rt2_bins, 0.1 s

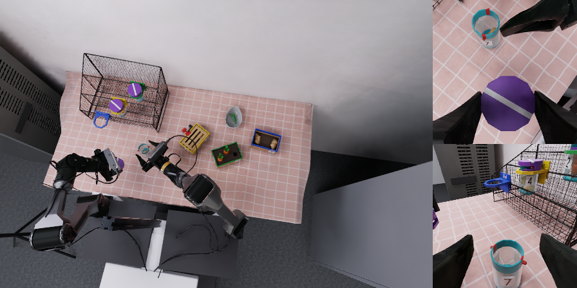R 260 142 113, 50 84 -22, 86 -51 0, 76. L 170 242 129, 24 -35 -91, -80 -60 2, 59. Camera -6 -209 1212, 29 4 -96, 14 -99 1

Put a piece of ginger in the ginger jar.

0 126 125 121 123 131 128 60 138 130 131 128 127 126 210
